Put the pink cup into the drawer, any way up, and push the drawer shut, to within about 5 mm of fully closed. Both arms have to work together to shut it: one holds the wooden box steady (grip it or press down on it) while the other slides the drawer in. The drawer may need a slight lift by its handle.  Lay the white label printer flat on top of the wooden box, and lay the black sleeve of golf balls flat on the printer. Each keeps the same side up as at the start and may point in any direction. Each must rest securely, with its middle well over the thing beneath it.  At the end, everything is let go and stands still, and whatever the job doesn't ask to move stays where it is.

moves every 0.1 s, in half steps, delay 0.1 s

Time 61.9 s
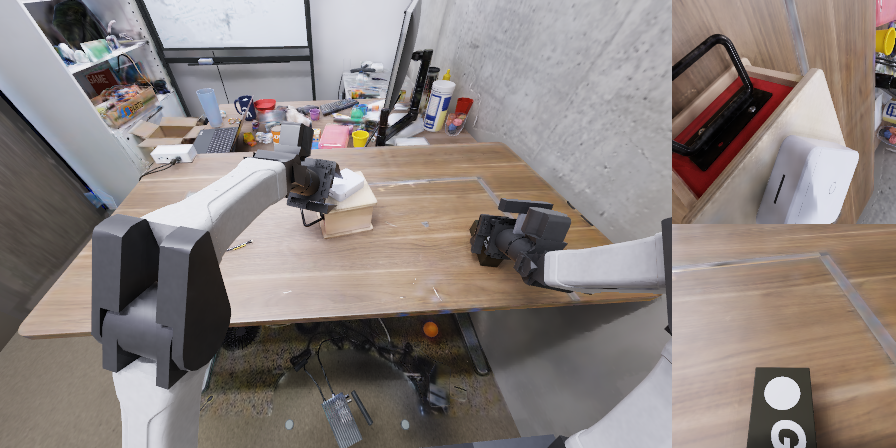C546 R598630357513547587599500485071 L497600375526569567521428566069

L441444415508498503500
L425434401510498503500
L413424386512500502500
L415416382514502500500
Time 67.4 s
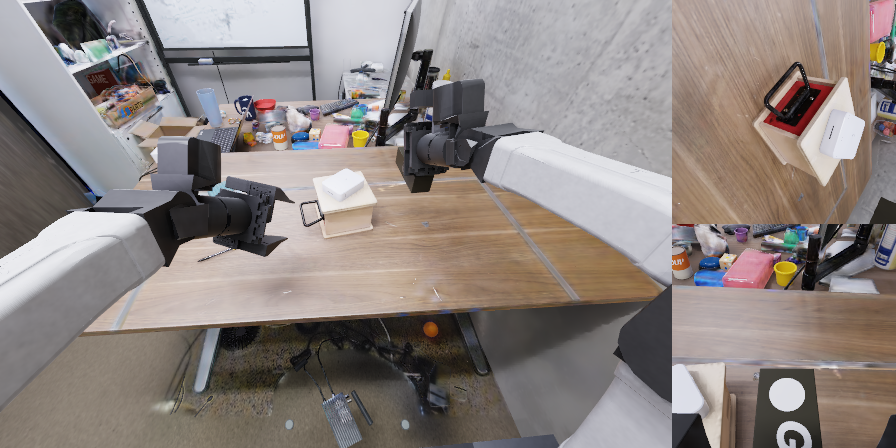C546 R537581375492549587599499510034 L472585335525567570522426563069

R372500554504496503500
R373508552502496504500
R391522548502498504500
R407530544504498503500
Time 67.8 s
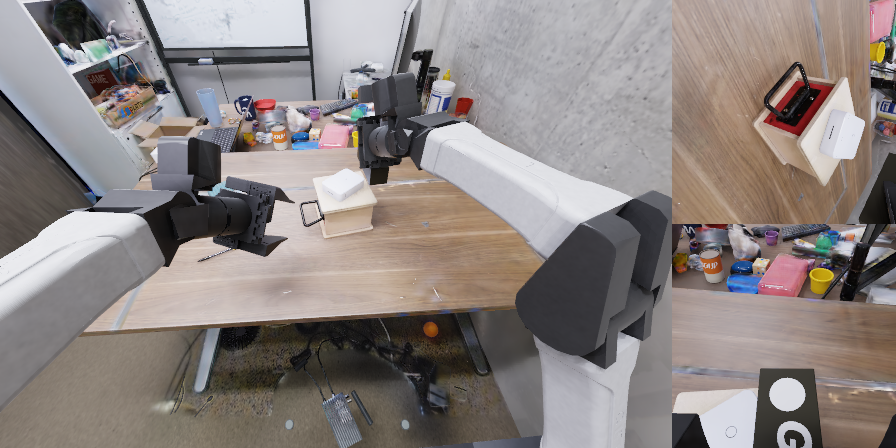C546 R514582382486548586599499516035 L472585335525567570522426563069

R435530532
R455526528
R478512519
R492502513
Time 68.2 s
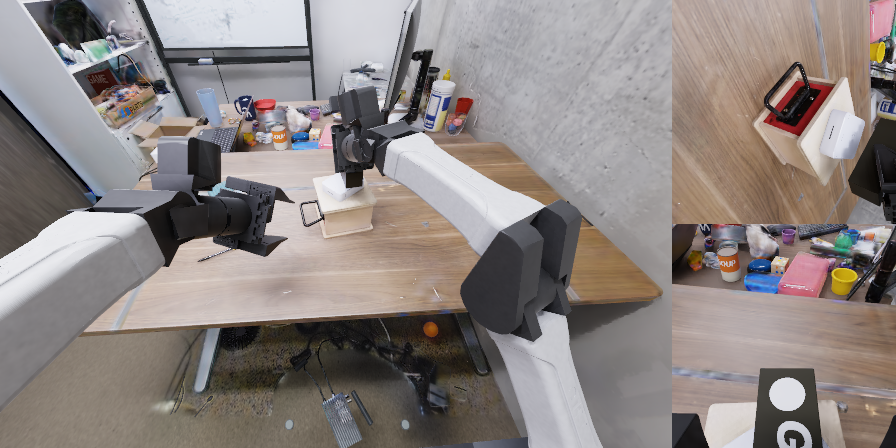C546 R502588386485548586598499518035 L472585335525567570522426563069

R499496510
R499494510
R497496508
R497498508
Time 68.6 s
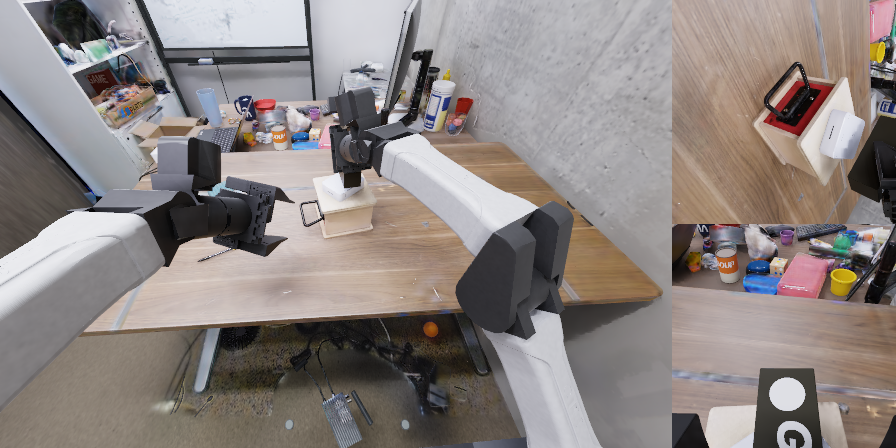C546 R502587387486548587599499517035 L472585335525567570522426563069

R497502506
R497504506
R499502504
hold
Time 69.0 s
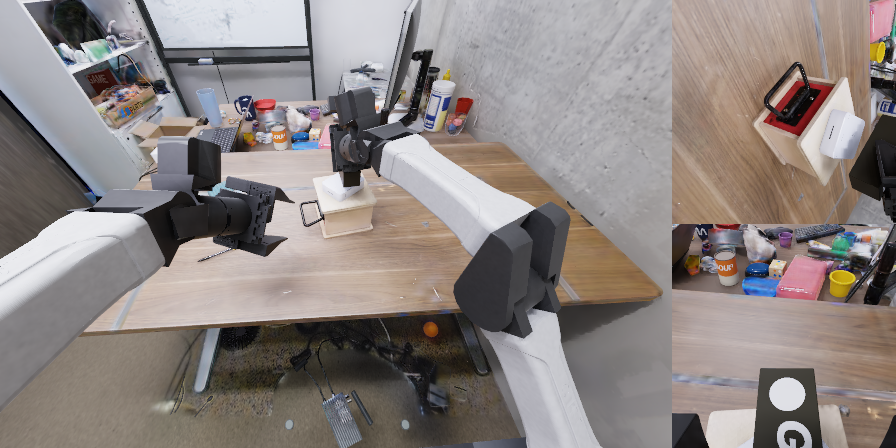C546 R502588387486547587599499516035 L472585335525567570522426563069

hold
hold
R500508502
R500516502
R502530498
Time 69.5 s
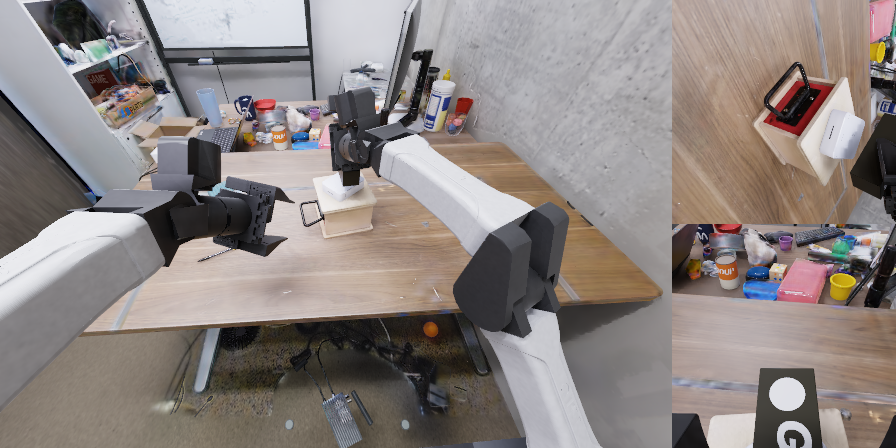C546 R501587389485545588599500516035 L472585335525567570522426563069

R505550491494498497500
R508564487489498493500
R508552485491498495500
R506524487
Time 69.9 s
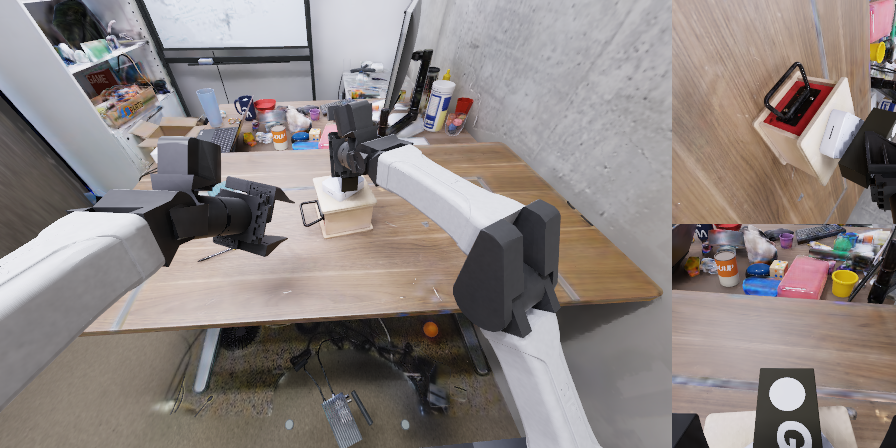C546 R501592389485545588599500516035 L472585335525567570522426563069

R508512485
R508504485496498499539
R508504485496498499539
R508504485496498497527
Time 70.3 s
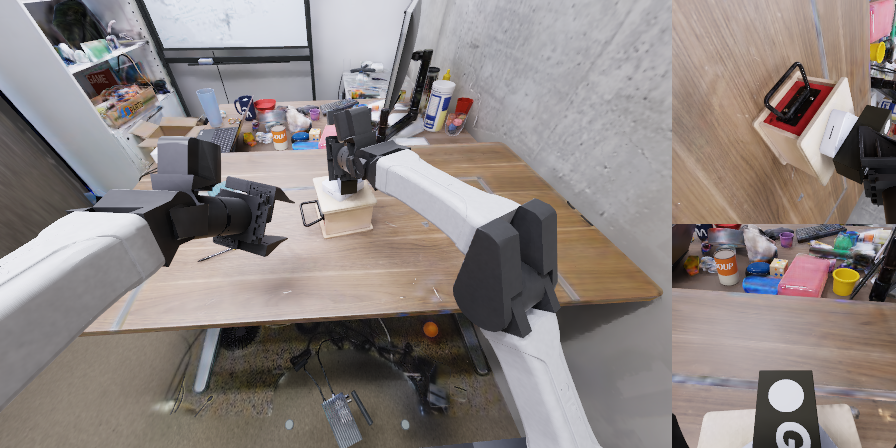C546 R500595390485545588599500516057 L472585335525567570522426563069

R510506483494498497506
R508502485
R507494489
R501490494
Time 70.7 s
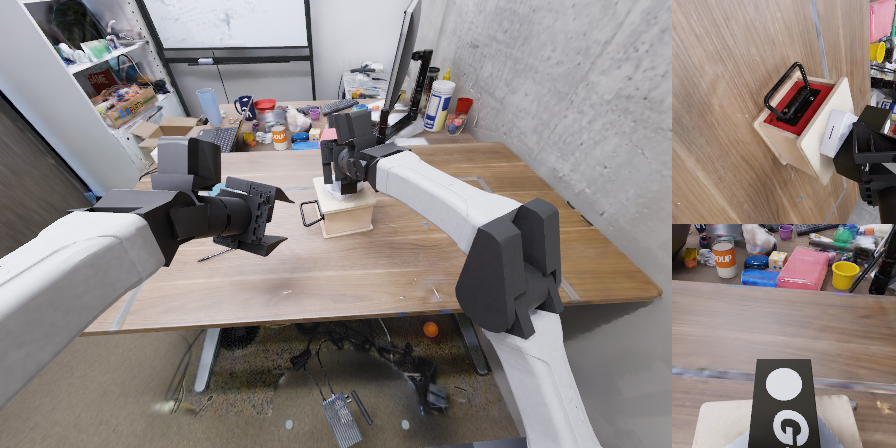C546 R501597389486547587599499516074 L472585335525567570522426563069

R500490496
hold
R500504498
R500506500
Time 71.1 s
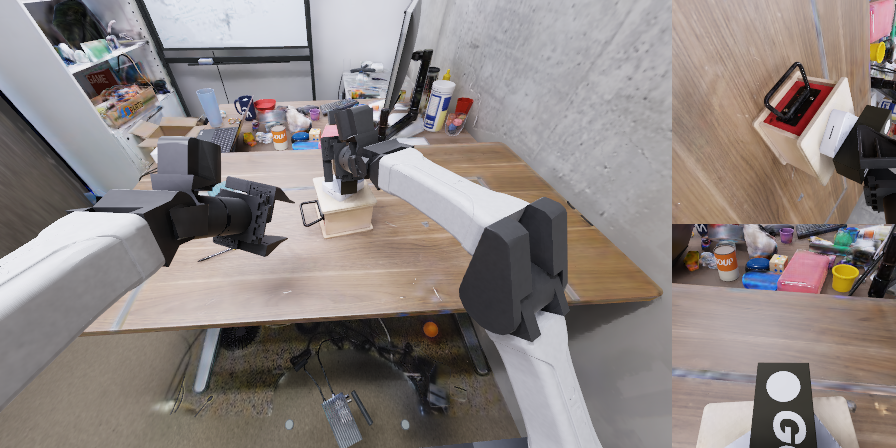C546 R501594388485547587599500517074 L472585335525567570522426563069

R500506500
R500506500
R500506500
hold
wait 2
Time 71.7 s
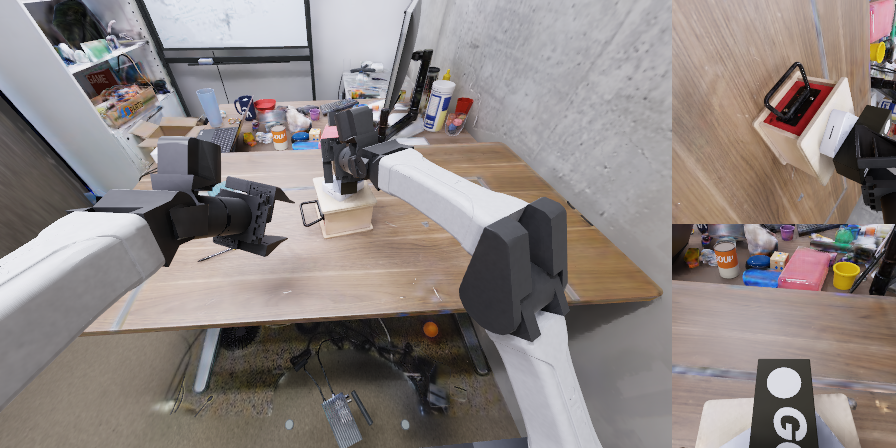C546 R501595388485547587599500517074 L472585335525567570522426563069

R501484494504500501500
R502468486508500503500
R505438475517500506500
R506408467521500509500
R506404455523500509500
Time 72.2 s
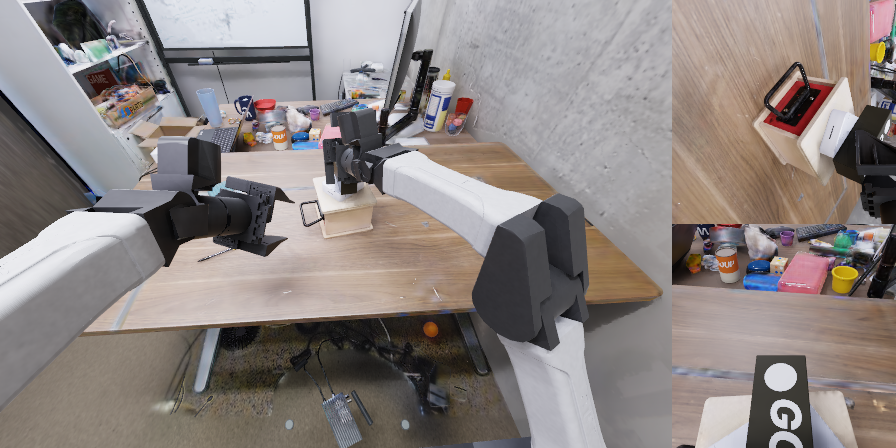C546 R503592385484544588599501517074 L472585335525567570522426563069

R504414449521500509500
R506440433513500504500
R511462424
R513472414
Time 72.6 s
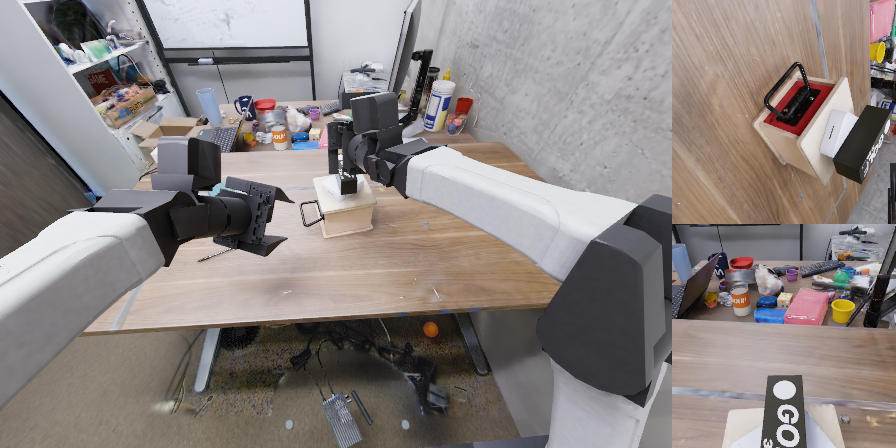C546 R504578376481534592598504519074 L472585335525567570522426563069

R515472407
R512474422502506502500
R509476442504506501500
R506488471502506502500
